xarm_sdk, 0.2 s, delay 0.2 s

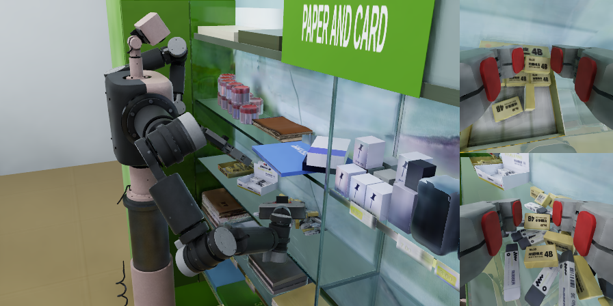R 475 -135 37, 48 79 -37, 87 -50 5, 53. L 518 283 50, 77 -20 -60, -10 -97 20, 40. Camera -225 -1331 744, 35 87 -34, 93 -38 0
right.set_servo_cartesian([474.9, -134.8, 36.6, 173.1, -67.9, 66.4])
right.set_gripper_position(422)
left.set_servo_cartesian([517.9, 283.4, 50.3, 161.4, -50.4, 8.9])
left.set_gripper_position(318)

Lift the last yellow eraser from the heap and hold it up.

right.set_servo_cartesian([475.5, -134.0, 34.2, 173.2, -67.9, 66.3])
right.set_gripper_position(328)
left.set_servo_cartesian([517.7, 283.4, 44.4, 161.3, -50.4, 9.0])
left.set_gripper_position(469)
